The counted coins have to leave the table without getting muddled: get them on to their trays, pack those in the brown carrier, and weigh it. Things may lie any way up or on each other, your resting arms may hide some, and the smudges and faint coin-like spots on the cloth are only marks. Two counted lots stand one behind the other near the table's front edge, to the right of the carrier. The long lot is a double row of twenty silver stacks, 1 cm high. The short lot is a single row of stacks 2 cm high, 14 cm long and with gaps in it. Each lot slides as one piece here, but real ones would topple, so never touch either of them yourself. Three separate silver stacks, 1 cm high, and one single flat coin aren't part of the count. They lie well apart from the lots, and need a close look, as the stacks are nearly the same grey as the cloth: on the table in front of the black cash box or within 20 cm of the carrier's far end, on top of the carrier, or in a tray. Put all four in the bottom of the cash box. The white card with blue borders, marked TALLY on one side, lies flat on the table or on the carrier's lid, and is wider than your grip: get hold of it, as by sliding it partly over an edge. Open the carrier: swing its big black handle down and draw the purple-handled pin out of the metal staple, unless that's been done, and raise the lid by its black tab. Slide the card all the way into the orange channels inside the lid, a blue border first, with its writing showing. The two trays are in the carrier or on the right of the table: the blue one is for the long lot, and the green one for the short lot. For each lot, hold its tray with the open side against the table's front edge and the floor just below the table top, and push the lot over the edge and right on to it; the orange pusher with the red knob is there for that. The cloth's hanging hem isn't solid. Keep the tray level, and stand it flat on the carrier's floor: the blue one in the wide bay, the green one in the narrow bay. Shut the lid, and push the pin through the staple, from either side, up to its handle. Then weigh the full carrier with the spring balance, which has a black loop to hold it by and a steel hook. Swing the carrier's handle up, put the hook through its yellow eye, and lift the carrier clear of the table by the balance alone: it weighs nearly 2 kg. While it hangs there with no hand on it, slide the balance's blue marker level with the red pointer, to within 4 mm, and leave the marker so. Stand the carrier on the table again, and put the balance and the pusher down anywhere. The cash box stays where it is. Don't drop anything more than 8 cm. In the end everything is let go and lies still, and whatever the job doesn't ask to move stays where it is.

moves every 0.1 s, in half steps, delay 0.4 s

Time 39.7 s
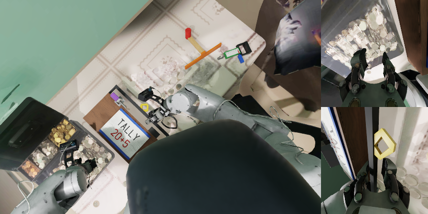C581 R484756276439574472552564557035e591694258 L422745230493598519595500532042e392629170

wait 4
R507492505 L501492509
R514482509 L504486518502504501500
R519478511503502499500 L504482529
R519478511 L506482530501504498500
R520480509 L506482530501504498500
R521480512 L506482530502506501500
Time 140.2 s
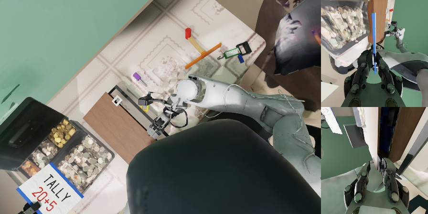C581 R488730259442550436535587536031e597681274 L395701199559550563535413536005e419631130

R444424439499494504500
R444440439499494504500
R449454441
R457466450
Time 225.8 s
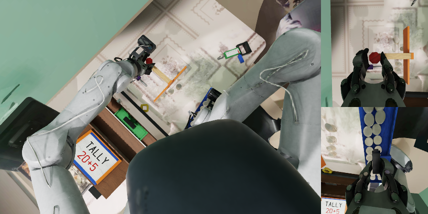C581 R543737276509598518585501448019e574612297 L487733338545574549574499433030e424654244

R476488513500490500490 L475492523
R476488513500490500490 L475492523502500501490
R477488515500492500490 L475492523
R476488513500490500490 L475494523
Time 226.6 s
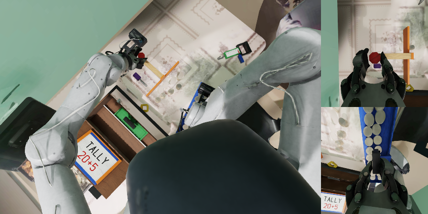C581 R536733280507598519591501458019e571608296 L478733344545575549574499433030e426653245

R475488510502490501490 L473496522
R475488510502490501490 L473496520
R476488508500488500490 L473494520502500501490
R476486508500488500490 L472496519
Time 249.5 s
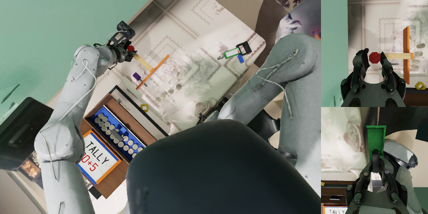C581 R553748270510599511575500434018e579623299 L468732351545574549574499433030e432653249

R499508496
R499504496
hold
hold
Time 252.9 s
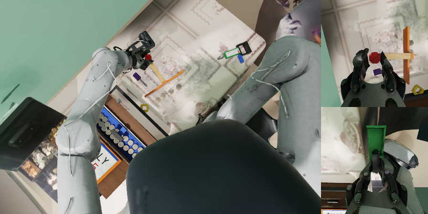C581 R553752269510599511575500434018e578626300 L486740344556574537557498418030e443656251

hold
L503502497
L503502497
hold
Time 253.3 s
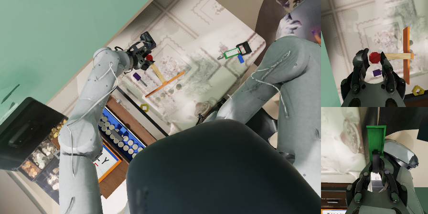C581 R553752269510599511575500434018e578626300 L487740344556574536556498417030e444656251

hold
hold
hold
hold
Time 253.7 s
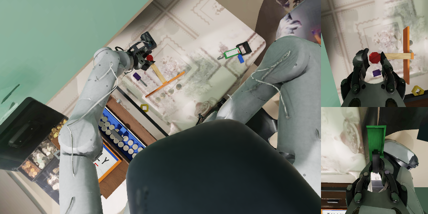C581 R553752269510599511575500434018e578626300 L488740344556574536555498417030e444657251

hold
R497500501 L491506497500490500490
R494500504 L482512491500480500490
R492500504 L480516484497476497490
R493500502 L492508486497488497490
L501512492499496497490
L503518497
L503528497
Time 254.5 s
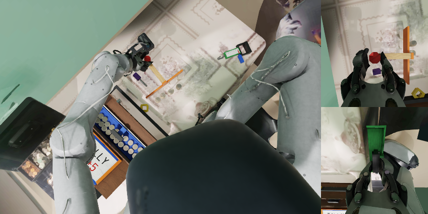C581 R553752270510599511575500434018e578626300 L485742343552575542564499423030e438657249

L508528496
L512518490
L518506481
L520500475500498500490
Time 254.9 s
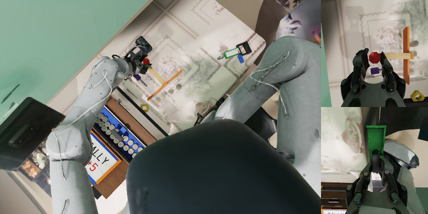C581 R552752270509599511575500434018e577626300 L484745342551574543567498426030e436659247

L518500475500496500490
L520500475499496497490
L520498475499496497490
L519498473499494497490
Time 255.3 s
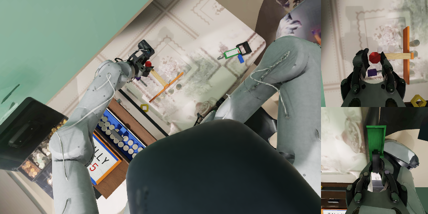C581 R552752270510599511575500434018e577626300 L486748339550574544567498426030e436661246

L520498473e480514480
L520500473499496497490e482516479
L520498475501494498490
L520498473500494500490
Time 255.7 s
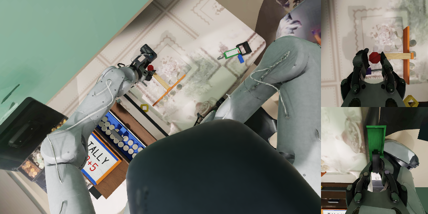C581 R552752270510599511575500434018e577626300 L488748335548574546570498429030e431661243

L521498472
L523500472499498497490
L522500476
L522500476498498499490
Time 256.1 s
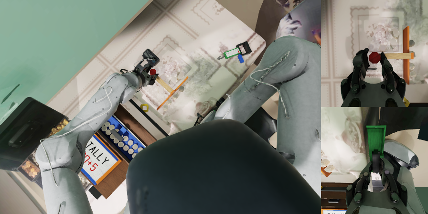C581 R552752270510599511575500434018e577626300 L491748330546574548573498432030e427663240

L523500477
L527500474
L520502482
L519502483
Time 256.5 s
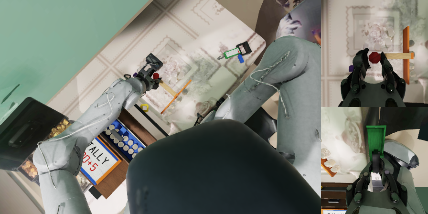C581 R552752270510599511575500434018e577626300 L495748326546574549575498434030e425664238

L520500482
L528500476
L520500482e502512490
L519500483e502514490
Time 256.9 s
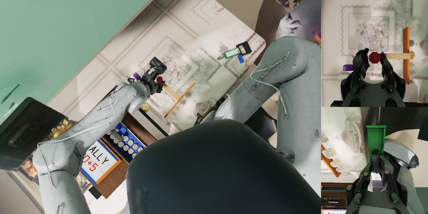C581 R552752270510599511575500434018e577626300 L498748322545574549575498434030e425665237

L521500484
L524500481
L521498482
L521498484
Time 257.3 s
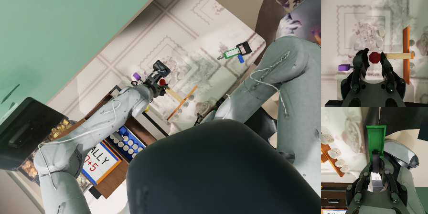C581 R552752270510599511575500434018e577626300 L502748319545574549575498434030e425666236

L518500485
L517500487
L518500485
L517500487
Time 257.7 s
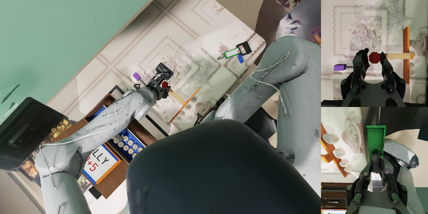C581 R552752270510599511575500434018e577626300 L505748316545574549576498435030e425668235

L516500487
L514500490
L514500490
L512500491
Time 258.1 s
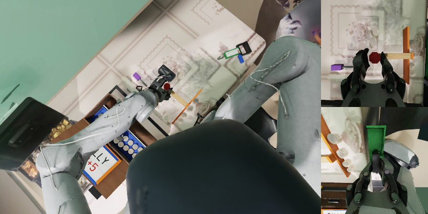C581 R552752270510599511575500434018e577626300 L507748314545574549576498435030e425668234

L514498490
L514498490
L514500490
L515500488
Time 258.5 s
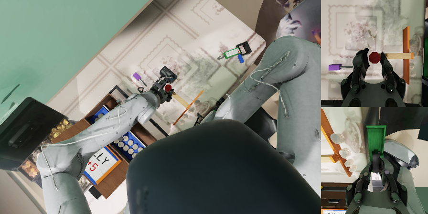C581 R552752270510599511575500434018e577626300 L508748313545574549576498435030e425669234

L515500488
L515500488
L514500490
L514498492
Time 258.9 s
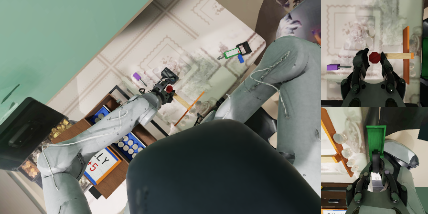C581 R552752270510599511575500434018e577626300 L510748311545574549576498435030e426669234

L511498493
L508498496
L505500498
L505500498
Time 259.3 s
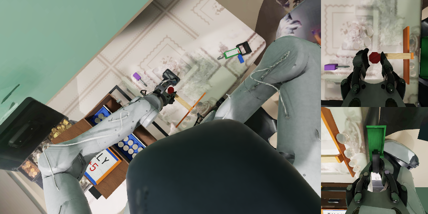C581 R552752270510599511575500434018e577626300 L511748310545574549576498435030e426670234

L505500498
L505500498
L505500498
L505500498
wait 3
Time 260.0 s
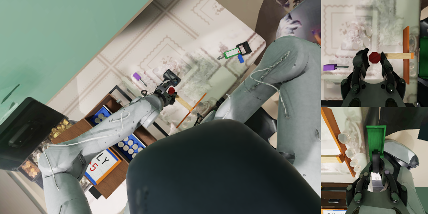C581 R552752270510599511575500434018e577626300 L512748310545574549575497434030e426670234

hold
R497500501 L506500496
R494500504 L512500490
R497500503 L516500485
L516500485
L516498487
L516498485
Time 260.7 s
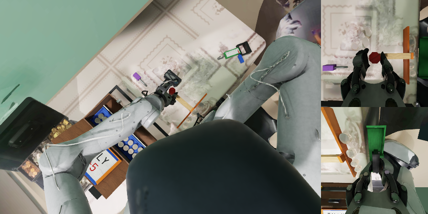C581 R552752270510599511575500434018e577626300 L513748309545574549575498434030e426670234

L520494482
L520490482
L515492488
L514492490
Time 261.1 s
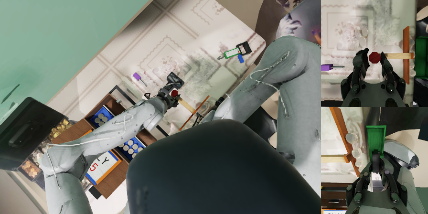C581 R551752270510599511575500434018e577626300 L516748306545574549575498434030e427671233

L512492490
L515490488
L515492488
L512494490
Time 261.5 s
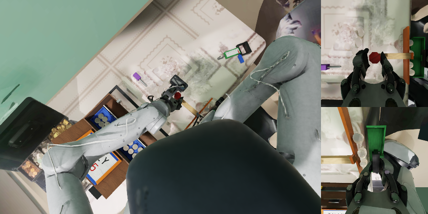C581 R551752270510599511575500434018e577626300 L519747304545574549575497434030e427671233

L512496490
L507498492e503508492
L507498492e503510492
L507498494
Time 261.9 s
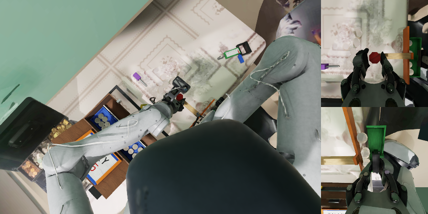C581 R551752270510599511575500434018e577626300 L521746302545574549575497434030e428671233

L506498496
L506498496
L508498495
L509500493
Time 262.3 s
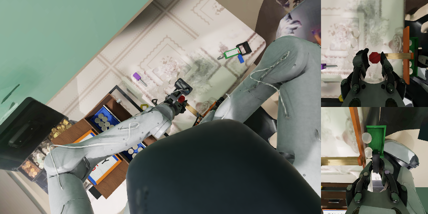C581 R552752270510599511575500434018e577626300 L523746300546574549575497434030e428673232

L509500493
L507500492
L507500492
L509500493
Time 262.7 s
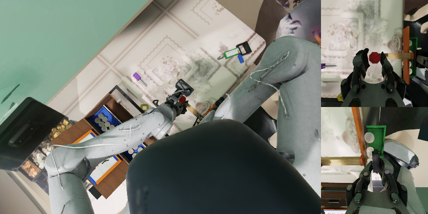C581 R552752270510599511575500434018e577626300 L524745299545574549575497434030e429673232

L509500493
L509500493
L507500494
L504500495
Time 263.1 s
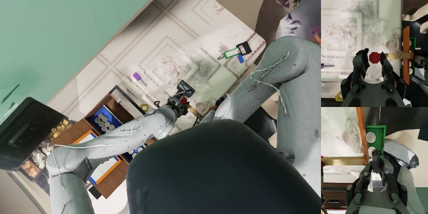C581 R552752270510599511575500434018e577626300 L525746298545574549575497434030e430673232

hold
hold
hold
L492498505
